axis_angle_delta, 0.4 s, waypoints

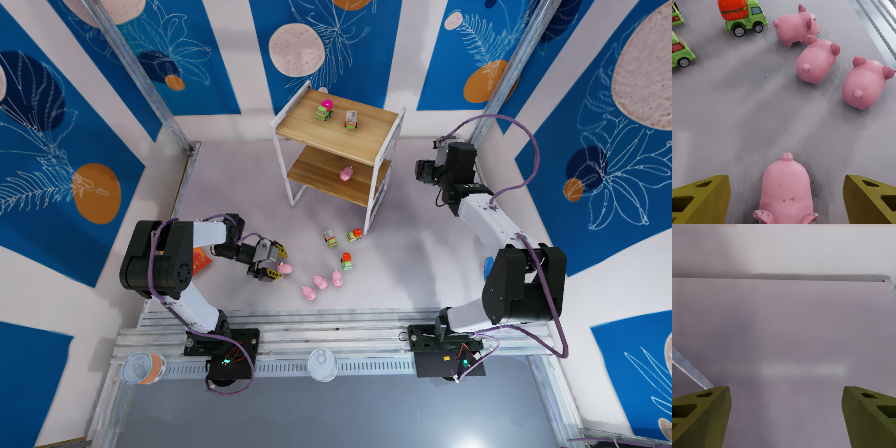R 456 -306 212, 86 1 -51, 1 -100 0, 57. L 214 160 45, -13 -84 -52, -99 15 1, 57. Camera -110 -12 850, 50 0 -87, -2 -100 -1

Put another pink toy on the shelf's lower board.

right position: 0.0 0.0 0.0; gripper: 5.7
left position: 0.7 -1.1 -2.4; rotation: -0.32 -0.51 -0.79 4.1; gripper: 5.6
